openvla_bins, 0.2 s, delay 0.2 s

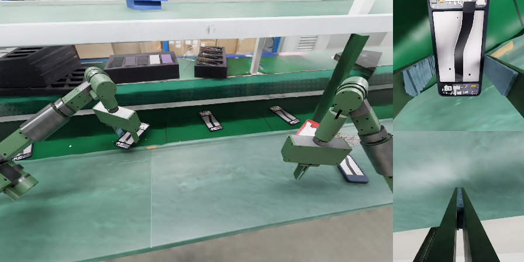R 330 141 610, -4 75 67, 100 7 -2, 0. L -275 22 755, 6 63 77, 92 27 -29, 71. Base. Camera 565, 1 -75 -66

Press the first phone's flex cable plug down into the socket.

114 124 130 113 146 155 0 167 140 115 128 142 141 87 128 128 128
